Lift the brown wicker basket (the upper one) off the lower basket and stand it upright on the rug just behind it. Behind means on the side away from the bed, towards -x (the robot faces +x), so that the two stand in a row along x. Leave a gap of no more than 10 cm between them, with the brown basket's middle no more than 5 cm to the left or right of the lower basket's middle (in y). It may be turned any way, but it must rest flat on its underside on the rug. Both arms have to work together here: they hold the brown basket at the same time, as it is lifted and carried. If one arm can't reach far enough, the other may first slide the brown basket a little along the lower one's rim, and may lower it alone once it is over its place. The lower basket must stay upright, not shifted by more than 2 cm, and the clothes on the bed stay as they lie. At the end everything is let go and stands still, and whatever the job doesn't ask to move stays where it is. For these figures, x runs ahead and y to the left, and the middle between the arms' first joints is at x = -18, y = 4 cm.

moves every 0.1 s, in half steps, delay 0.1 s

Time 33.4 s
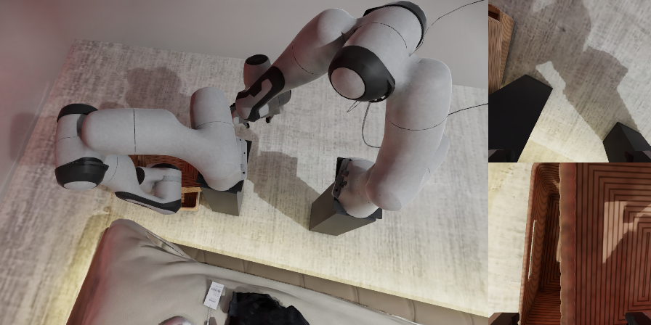C569 R412815330511599510491491599069e397665318 L508753380505596473596503527070e559612345

R499502496 L433538535488510500496
R499498496 L427542536488512500500
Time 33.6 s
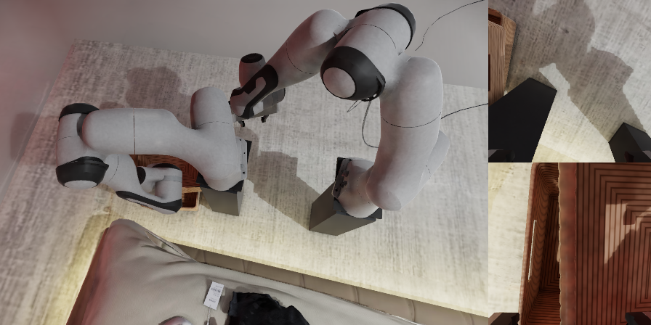C569 R412816330511599510491491599069e397666318 L504756382504596471597503525070e556615347

R499496496 L438532530490510500500
R500496498500500500460 L432538533488510498500
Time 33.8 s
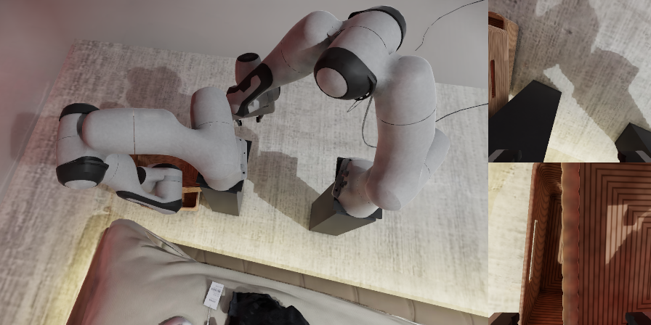C569 R412816329511599509491492599069e397666318 L500759384502595469598504522064e554619349

R500496498502500500460 L427540536488510498500
R500496500502500500460 L438532530490508500500
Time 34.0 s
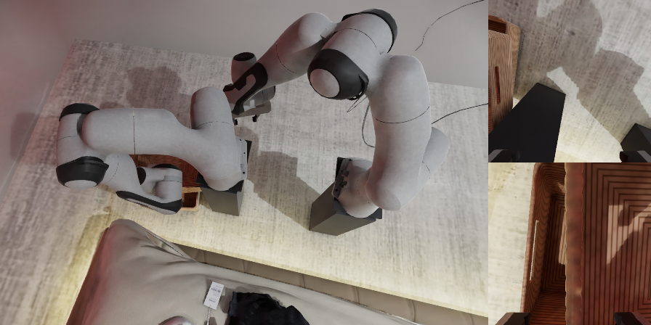C569 R412816329511599509491492599033e397666318 L496761386502594467598505519064e552623352

R500496500502500500468 L432538533490510500500
R500496500502500500489 L426542534488512500500
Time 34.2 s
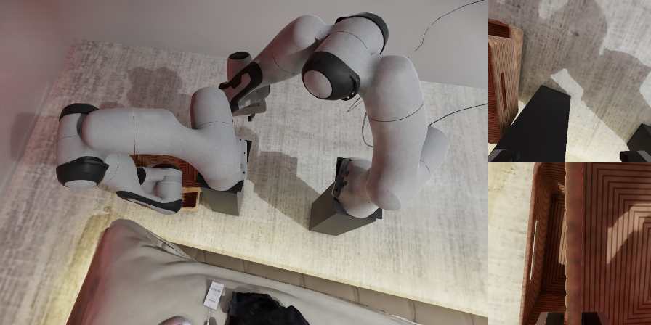C569 R412816329511599509491492599007e397666318 L493763388501594466598505517064e550626353

R500496500 L438534528488510500500
R500496500 L432540531488510500500
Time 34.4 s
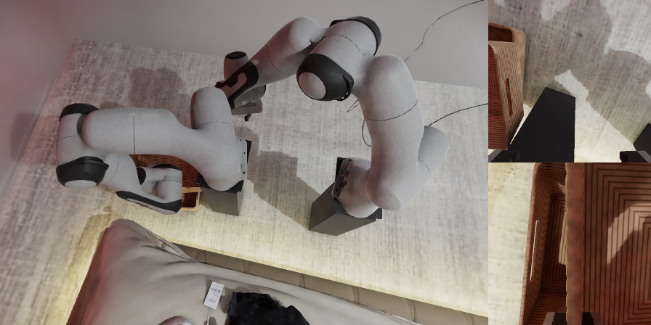C569 R412816329511599509491492599003e397666318 L488766390499593464599506513064e548631355

R500496500 L426544534488510500500
R500496500 L438536528490508500500
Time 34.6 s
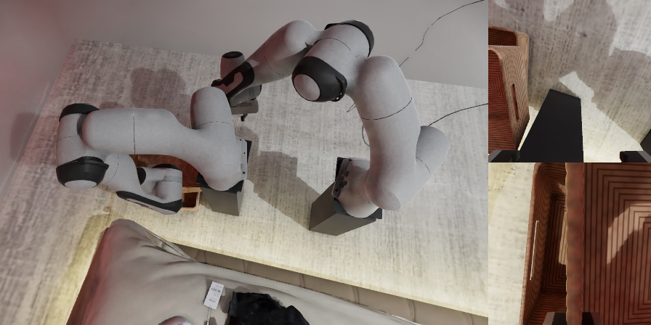C569 R412816329511599509491492599004e397666318 L484769392498593462599506510064e546636357

R500496502 L432542529490510500496
R501496504 L426548530488512500500
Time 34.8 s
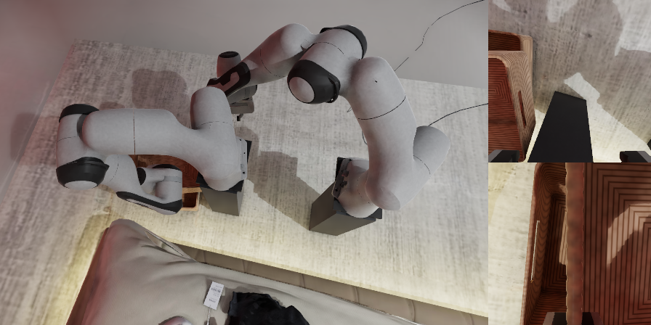C569 R412816329511599509491492599004e397666318 L480772393497592461600506507064e545640359

R499496506 L437538524490508500500
R499484506 L433546523490510500500
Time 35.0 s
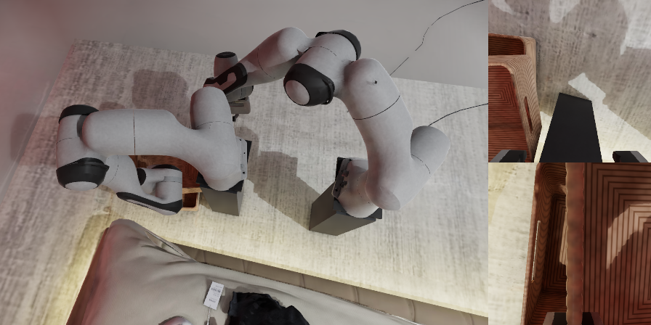C569 R412816329511599510491491599004e397666317 L476775395495591459600507504057e543645360

R499474506 L430554521488510500500
R501472506 L440544516490508500500
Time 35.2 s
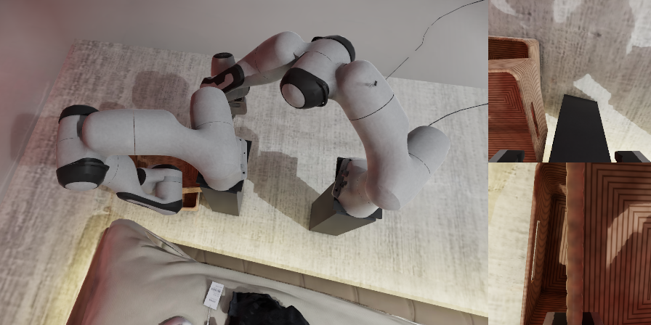C569 R412815329511599510491491599004e397665317 L472778396494590458600507500057e542651361

R497476509500504498497 L440554508490508500500
R496480511500508498497 L441562501490510500500
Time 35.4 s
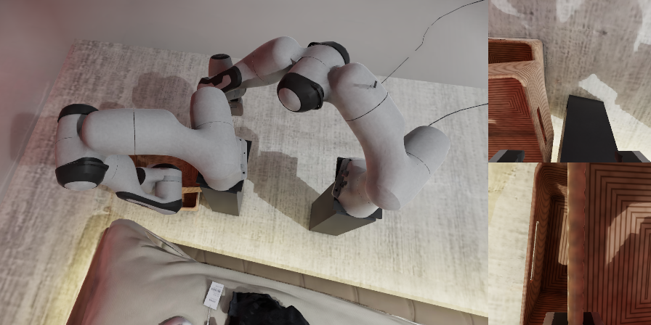C569 R412814329510599510491491599004e397664317 L470781396493590456600507498057e541656362

R491486520500518498497 L444568489490510500500
R488490528500526498496 L448572482490510500500
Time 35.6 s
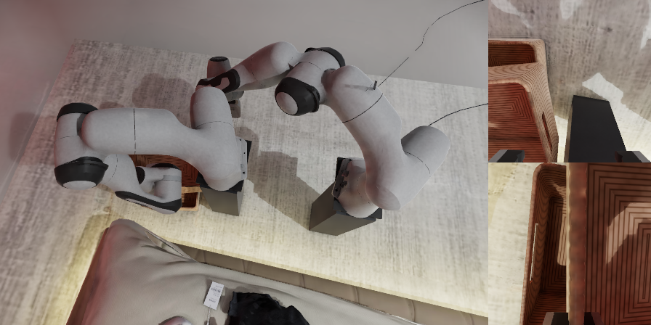C569 R411813330510599510493490599004e397663318 L466787396491588454600507494057e540663362

R487492531497526496496 L457570474494506499500
R487494531497526496496 L463566472
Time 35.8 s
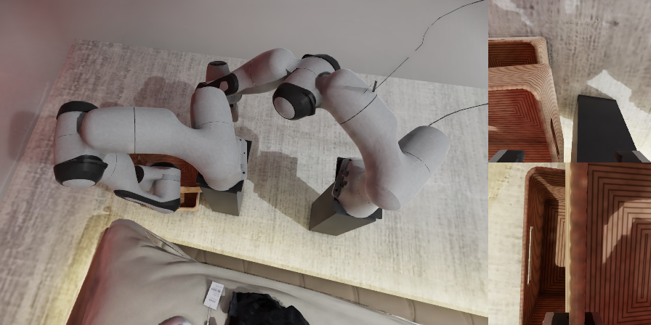C569 R410813332510599510499490599005e397663320 L464792394489587452599507491057e540669362

R488496524497520496496 L467558471498498500496
R489496518497516496496 L467550473
